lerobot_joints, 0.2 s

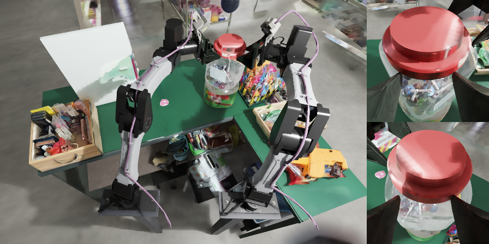R joints -14 105 97 -13 -65 -23, 498 -205 319, 61 78 -15, 79 -60 6, 69. L joints -19 126 118 1 53 4, 525 -92 308, 31 -95 -7, -95 -32 2, 68. Camera -169 15 834, 55 2 -84, 2 -100 -1
{"right_j1.pos": -14.4, "right_j2.pos": 105.1, "right_j3.pos": 97.2, "right_j4.pos": -12.8, "right_j5.pos": -65.1, "right_j6.pos": -22.6, "right_grip.pos": 79, "left_j1.pos": -18.8, "left_j2.pos": 126.2, "left_j3.pos": 118.5, "left_j4.pos": 1.3, "left_j5.pos": 52.6, "left_j6.pos": 3.8, "left_grip.pos": 78}

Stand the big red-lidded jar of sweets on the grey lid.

{"right_j1.pos": -15.5, "right_j2.pos": 103.5, "right_j3.pos": 95.1, "right_j4.pos": -13.0, "right_j5.pos": -66.3, "right_j6.pos": -22.2, "right_grip.pos": 78, "left_j1.pos": -19.5, "left_j2.pos": 124.9, "left_j3.pos": 117.0, "left_j4.pos": 1.0, "left_j5.pos": 53.4, "left_j6.pos": 4.0, "left_grip.pos": 79}
